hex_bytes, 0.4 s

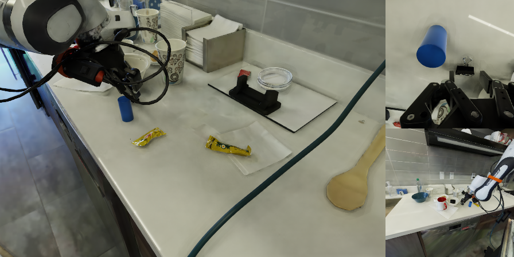R -175 356 600, 18 94 28, -84 0 54, 47. Camera 387, -1 63 78, 100 1 0

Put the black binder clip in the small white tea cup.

81A80087A80B80B7F873E
